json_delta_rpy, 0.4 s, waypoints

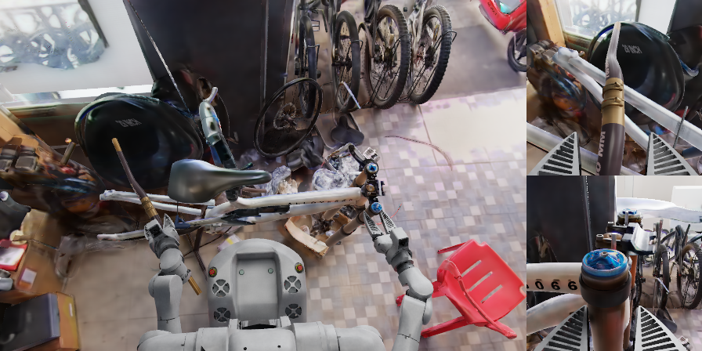R 453 -437 1120, 90 19 -38, 19 -98 -3, 51. L 451 389 1072, 65 39 -65, 53 -85 2, 74. Camera 18 7 2434, 42 -2 -91, -3 -100 1

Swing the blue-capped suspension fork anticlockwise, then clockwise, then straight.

{"right": {"position": {"x": 4.1, "y": -8.0, "z": 6.0}, "rotation": {"roll": 0.1, "pitch": -1.0, "yaw": 1.1}, "grip": 0.42}, "left": {"position": {"x": 0.0, "y": -0.2, "z": -0.1}, "rotation": {"roll": -0.1, "pitch": 0.1, "yaw": 0.0}, "grip": 0.61}}
